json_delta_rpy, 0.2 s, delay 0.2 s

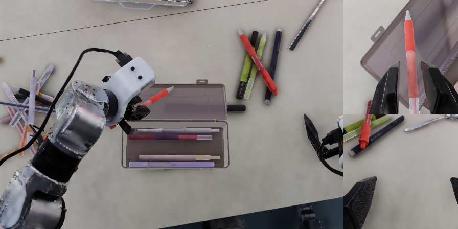R 275 -320 35, 89 13 -44, 22 -97 15, 82. L 332 8 43, 12 -51 -85, -85 -49 18, 24. Camera 142 -15 844, 20 -3 -98, -15 -99 0

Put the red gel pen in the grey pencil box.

{"left": {"position": {"x": 0.0, "y": 0.2, "z": 0.9}, "rotation": {"roll": 0.2, "pitch": -0.1, "yaw": 0.0}, "grip": 0.00}}
